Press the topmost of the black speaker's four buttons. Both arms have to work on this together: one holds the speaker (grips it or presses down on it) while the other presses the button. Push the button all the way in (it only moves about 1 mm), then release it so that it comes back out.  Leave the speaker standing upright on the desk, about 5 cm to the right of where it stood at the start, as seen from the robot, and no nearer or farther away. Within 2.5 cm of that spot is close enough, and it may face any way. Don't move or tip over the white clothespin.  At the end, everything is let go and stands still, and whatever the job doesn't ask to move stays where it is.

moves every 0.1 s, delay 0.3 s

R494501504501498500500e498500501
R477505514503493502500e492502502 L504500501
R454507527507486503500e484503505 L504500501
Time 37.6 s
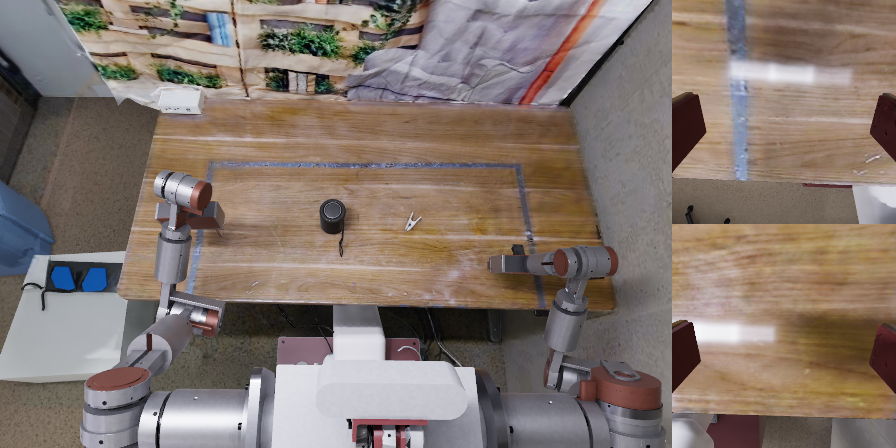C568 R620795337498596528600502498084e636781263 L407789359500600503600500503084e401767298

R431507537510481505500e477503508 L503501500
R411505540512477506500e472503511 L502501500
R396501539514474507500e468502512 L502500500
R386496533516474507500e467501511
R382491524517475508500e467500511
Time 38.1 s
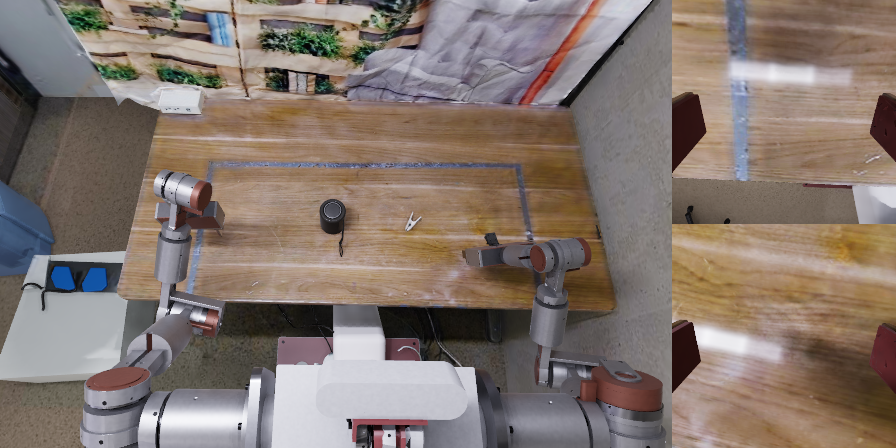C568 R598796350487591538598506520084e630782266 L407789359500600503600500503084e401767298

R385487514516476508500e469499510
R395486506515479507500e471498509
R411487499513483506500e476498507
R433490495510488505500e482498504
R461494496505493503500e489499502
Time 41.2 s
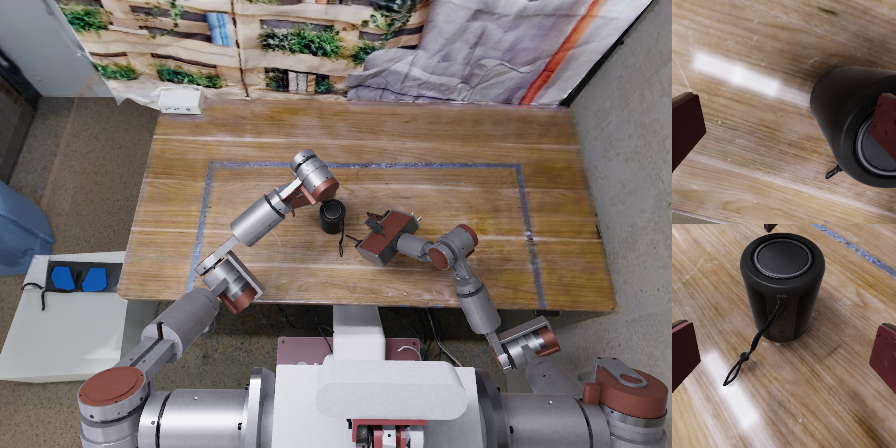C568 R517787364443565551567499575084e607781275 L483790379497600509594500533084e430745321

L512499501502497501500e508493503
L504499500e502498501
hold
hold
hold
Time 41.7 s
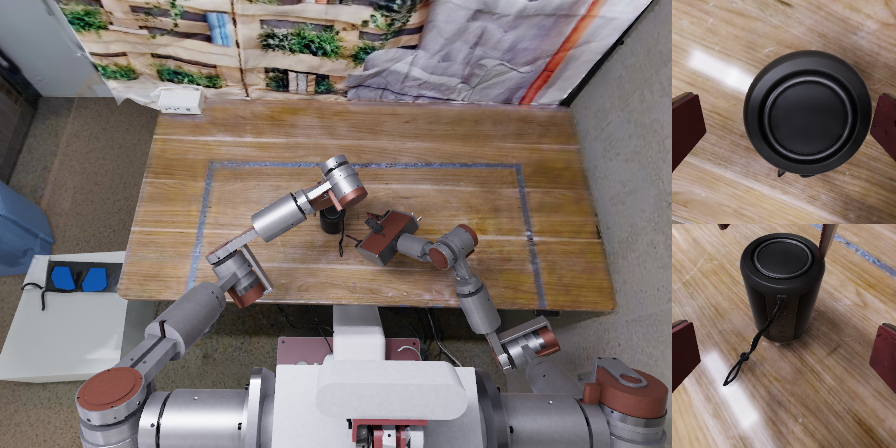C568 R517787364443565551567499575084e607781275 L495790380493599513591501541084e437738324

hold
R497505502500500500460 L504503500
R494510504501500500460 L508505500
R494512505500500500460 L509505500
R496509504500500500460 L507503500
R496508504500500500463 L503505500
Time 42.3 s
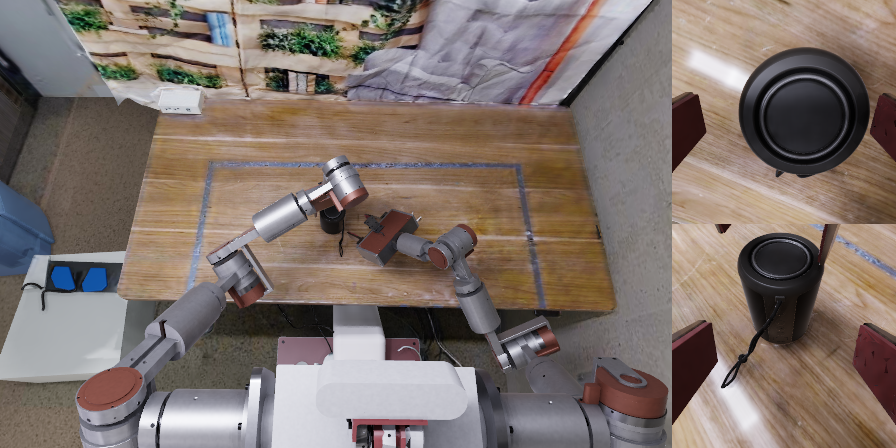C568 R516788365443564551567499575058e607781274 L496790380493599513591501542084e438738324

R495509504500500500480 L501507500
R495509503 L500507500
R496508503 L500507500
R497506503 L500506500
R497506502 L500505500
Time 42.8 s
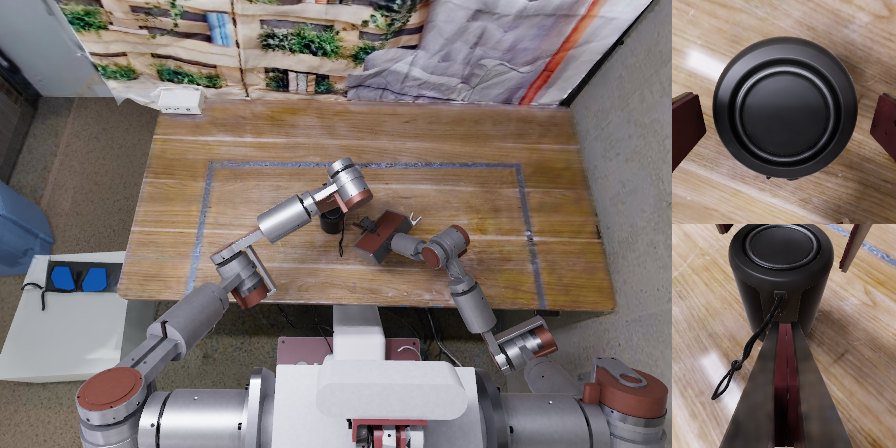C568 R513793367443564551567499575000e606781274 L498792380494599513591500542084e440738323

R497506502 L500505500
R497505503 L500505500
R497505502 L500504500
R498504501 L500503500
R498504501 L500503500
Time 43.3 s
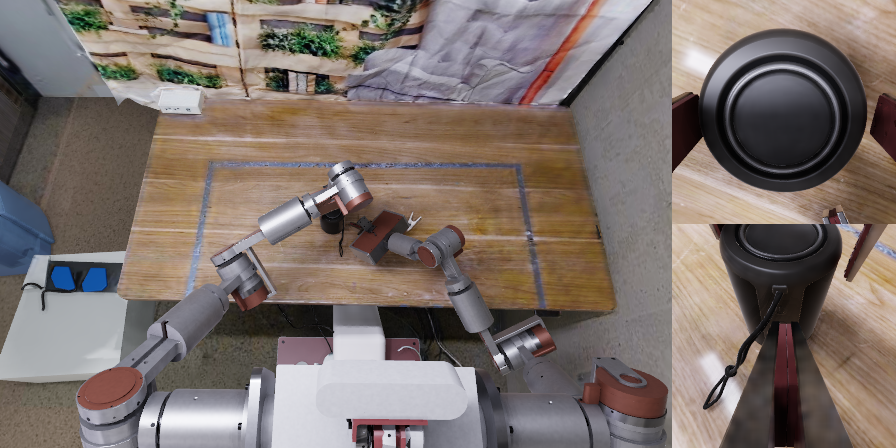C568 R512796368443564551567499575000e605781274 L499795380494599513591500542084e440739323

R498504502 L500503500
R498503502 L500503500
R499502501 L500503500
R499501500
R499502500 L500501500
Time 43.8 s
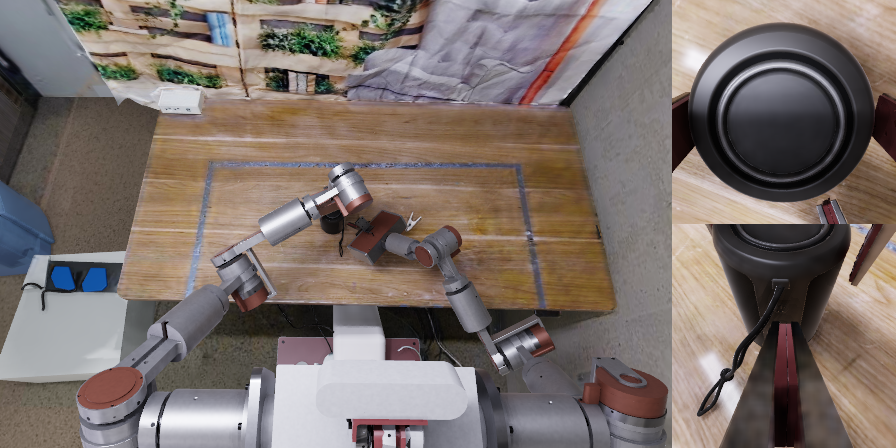C568 R511799369443564551567499575000e604781274 L499797380494599513591500542084e440739322

R499502501 L500501500
R499502501 L500502500
R499502501
R499502501 L500501500
R499502501 L500501500
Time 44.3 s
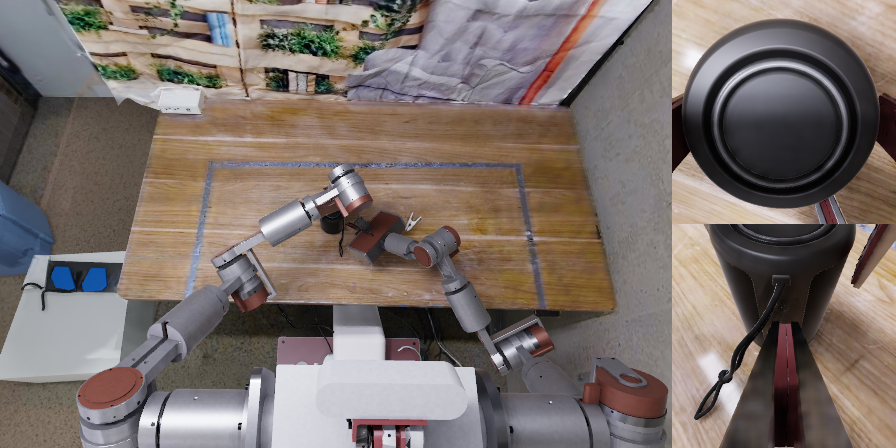C568 R510800369443564551567500575000e604781274 L499798380494599513591500542084e440740322

R499502501 L500502500
R499502501 L500502500
R499502501 L500502500
R498502500
R498502500 L501502500
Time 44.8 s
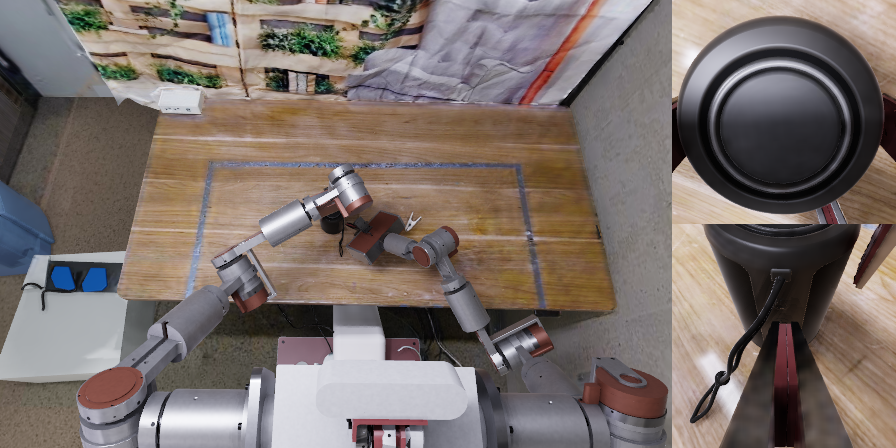C568 R510801370443564551567500575000e604781274 L499798380494599513591500542084e440740322

hold
L500500500500500499483
L500500500500500499483
L500501500500500500490
L500500500500500500490
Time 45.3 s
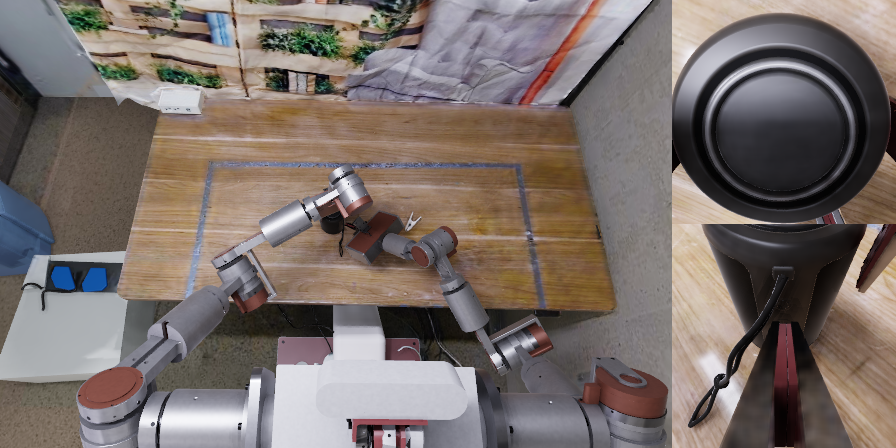C568 R509802370443564551567500575000e603781274 L499799380494599513591500542081e440740322

L500500500500500500490
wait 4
R500500501
R499500502
R499500503
R499499503
R499499502
R500499502
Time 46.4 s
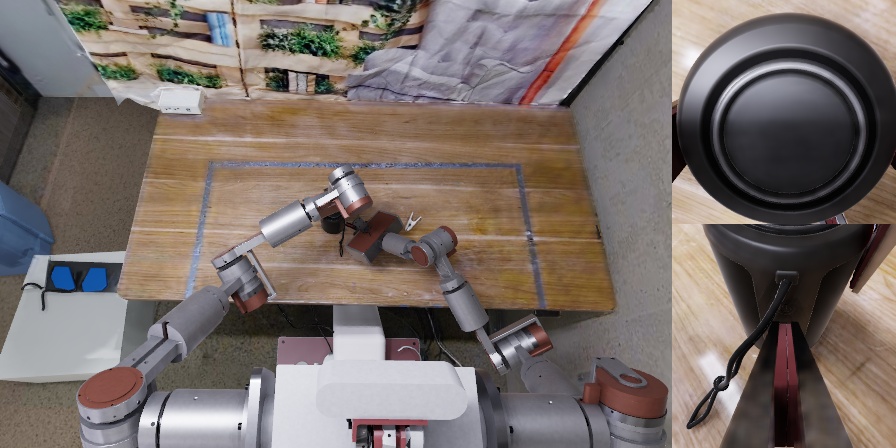C568 R509802371443564551567500575000e603781274 L499799380494599513591500542078e440740322

R499500502
R498500502
R498500501
R499500501
R499500502
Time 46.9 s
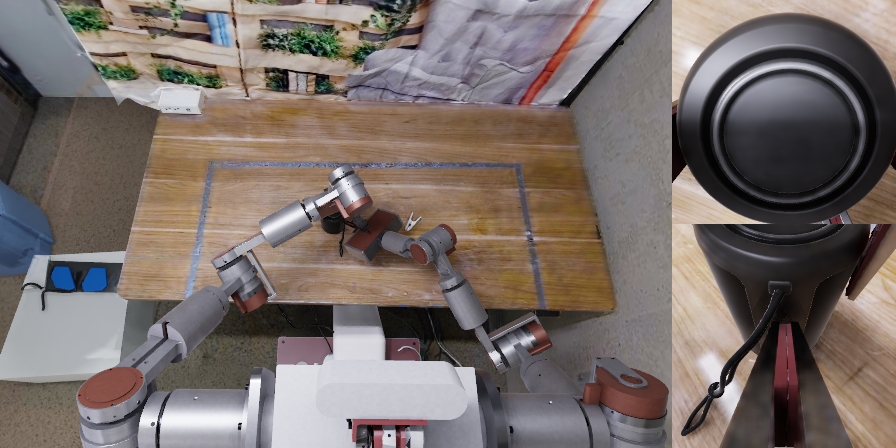C568 R509802372443564551567499575000e603781275 L499799380494599513591500542078e440740322

R498500502
R498500501
R500500500
R500500500
hold
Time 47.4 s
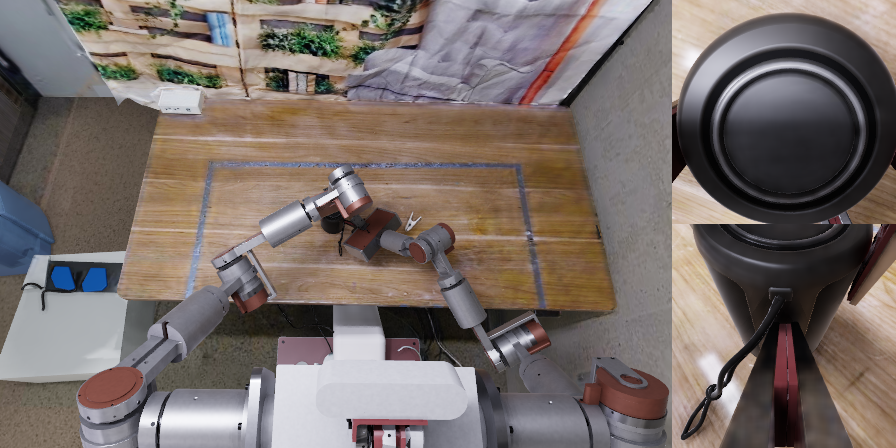C568 R508802372443564551567500575000e602780276 L499799380494599514591500541078e440740322

hold
R503496497
R507493493
R505495495
R506496496 L501498500
R508493494 L502496500
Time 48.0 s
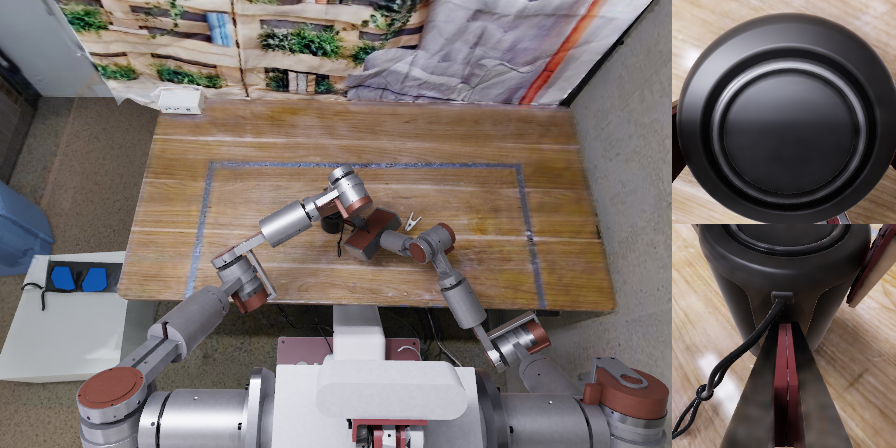C568 R508800372443564551566499575000e602781275 L499799380494599514591500541078e440740322

R509492492 L502495500
R506494495 L501496500
R506494495500500500540 L504496500
R507492494500500500540 L506495500
R507492494500500500540 L507494500
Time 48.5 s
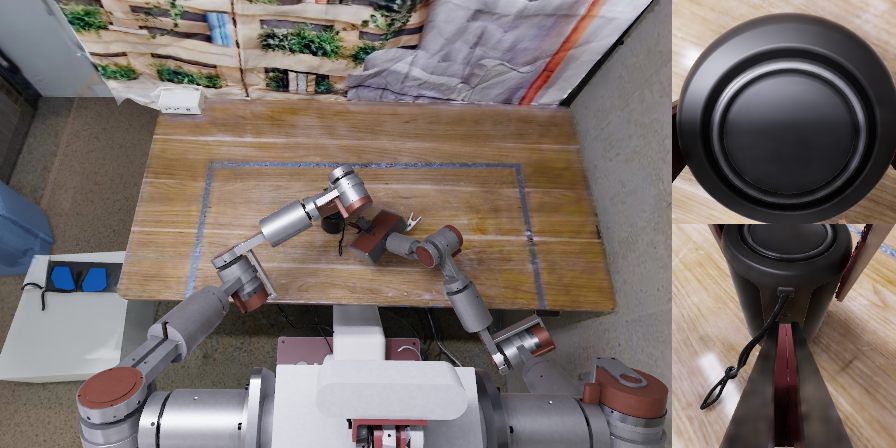C568 R511797369443564551566499575000e605781274 L499799380494599513591500542078e440740322

R505494497500500500540 L508497501
R502497498500500500535 L510499501
R501499499500500500514 L509500500
R501499499 L508500500
R501498499 L508500500
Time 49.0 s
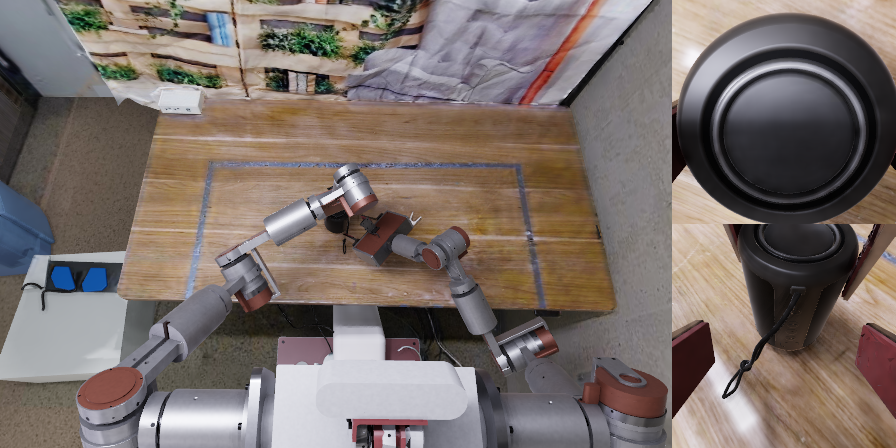C568 R514793366443564551566499575076e607782273 L502797380494599513591500541078e443738322

R501498499 L508499501
L507499501
L505500500
R500500500 L503500500
R501498500 L503500501
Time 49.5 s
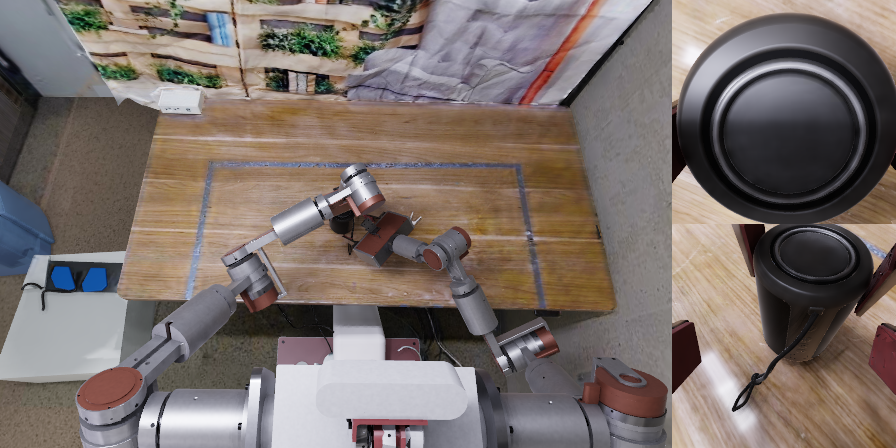C568 R514793366443564551566498575084e607782273 L506798379493599512591501542078e447736322

R501498499 L504501501
R501498499 L504501500
L503501500
R501499500 L503501501
R501499499 L502500501
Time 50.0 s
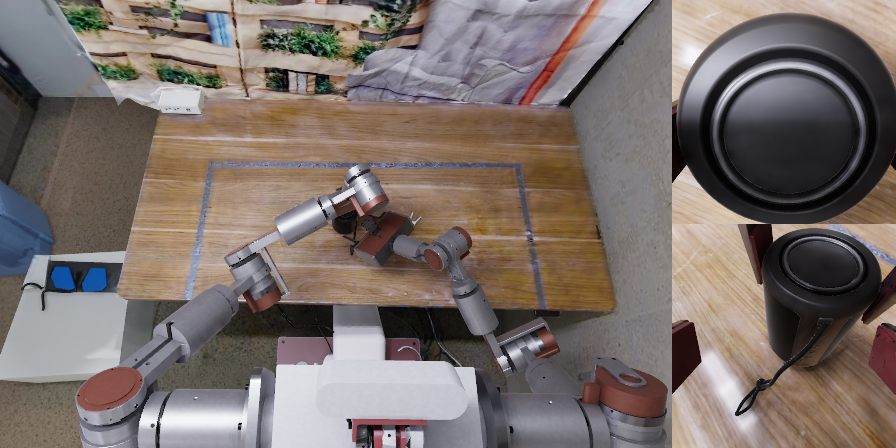C568 R515792365443564551566499575084e607782273 L508798379493599512591501542078e448735322

L502500500
R501499500 L502501500
L502501501
R501499499 L502500501e500495503
R500498499 L502501500
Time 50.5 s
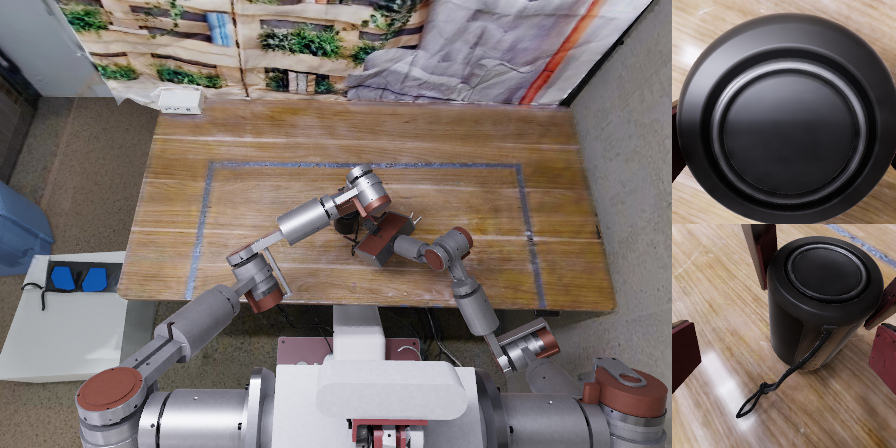C568 R515792365443564551566498575084e607782273 L509799379493599512591501542078e450735321

R501498499
R501498499 L501501501
R501498499 L501502501
R501498499 L501502500
R501498499 L501502500
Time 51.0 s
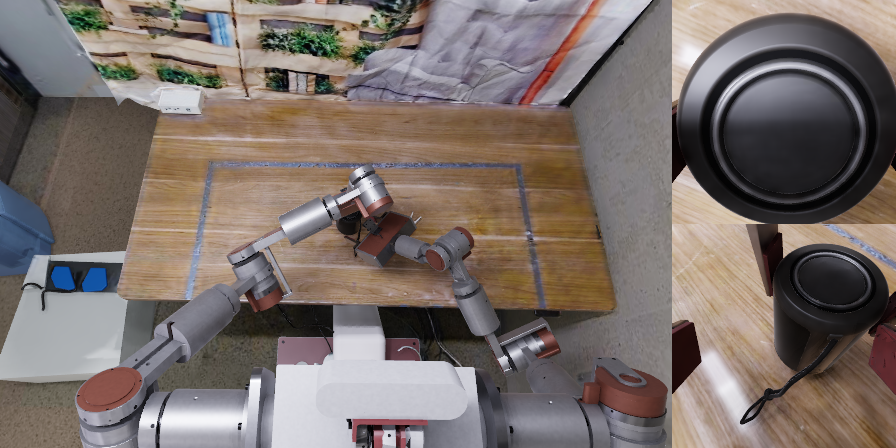C568 R515791365443564551566499575084e608782273 L511799379494599512591501541078e450733322

hold
hold
hold
hold
hold
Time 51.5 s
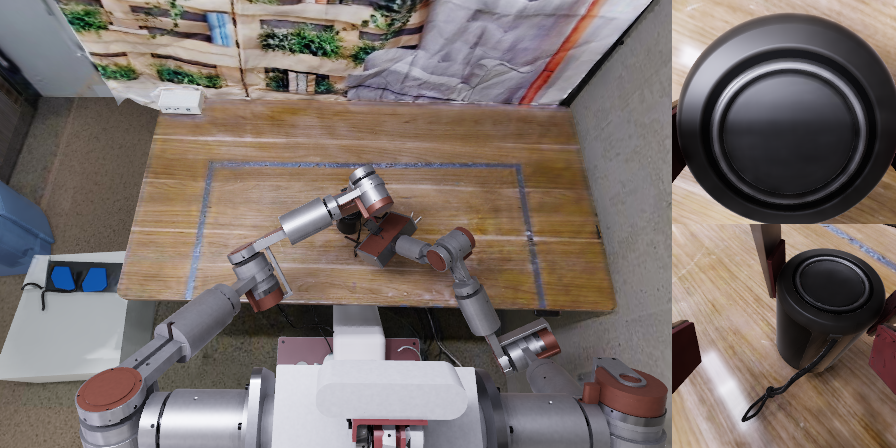C568 R516790364443564551566498575084e608782273 L511799380494599513591500541078e450733322

L500500501500500500514
L500500500500500500507
hold
hold
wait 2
L500493500
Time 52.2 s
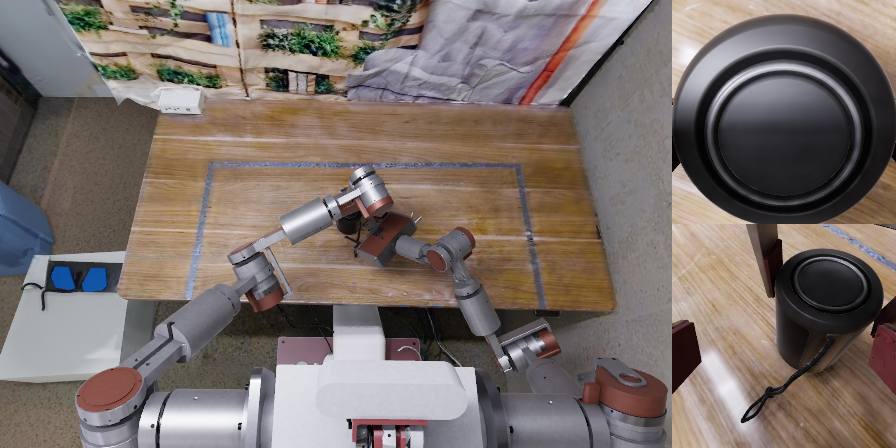C568 R516790364443564551566499575084e608782273 L511800380494599513591500542085e451733322

L500486500
L500478500
L500473501
L500472501
L500473500
L500485500
L500496500
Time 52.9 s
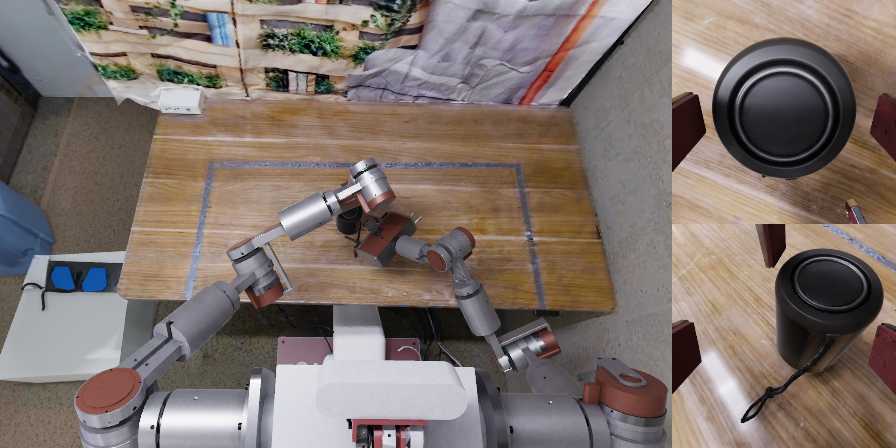C568 R516790364443564551566499575084e608782273 L511790380493599513591500541085e451730323

hold
hold
hold
hold
hold
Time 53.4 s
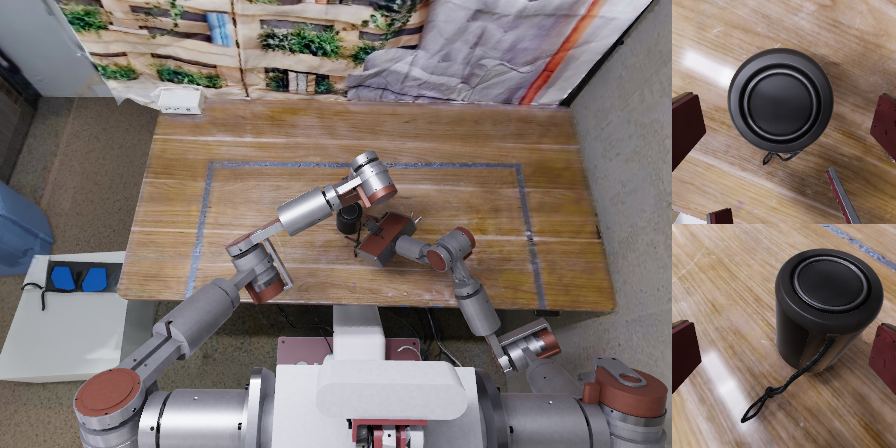C568 R516790364443564551566499575084e608782273 L511784380494599514591500541085e451727325

hold
hold
hold
hold
hold
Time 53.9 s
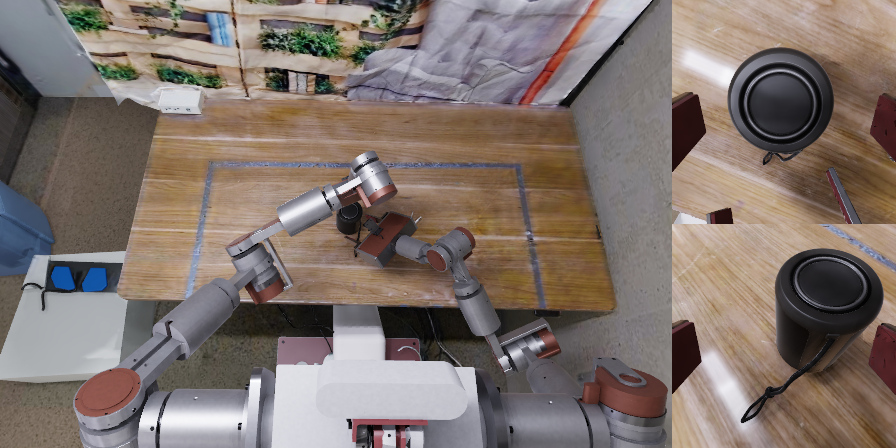C568 R516790364443564551566499575084e608782273 L511784380494599514591500541085e451727325

hold
hold
hold
hold
hold
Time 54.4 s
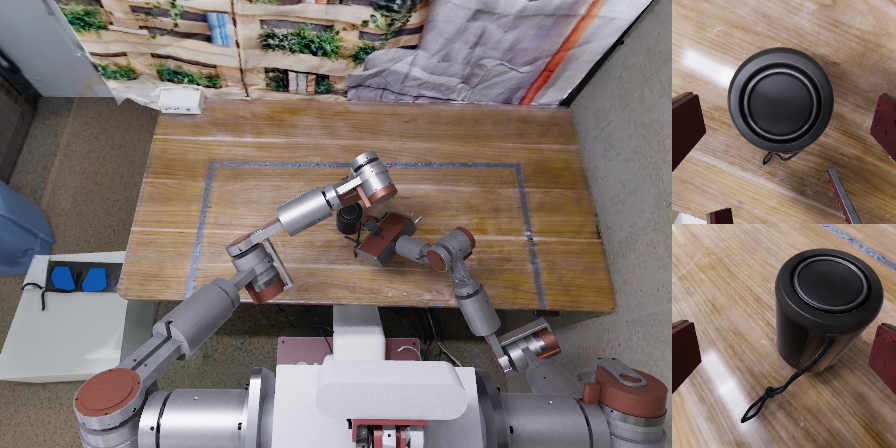C568 R516790364443564551566499575084e608782273 L511784380494599514591500541085e451727325

done
